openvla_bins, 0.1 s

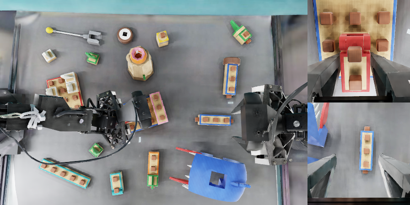R 193 51 510, -42 11 90, 0 -99 12, 50. L -93 50 686, 23 5 97, 29 95 -11, 31. Camera 721, 0 -12 -99

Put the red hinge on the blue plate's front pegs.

128 128 128 128 128 128 191 135 126 121 128 136 127 0
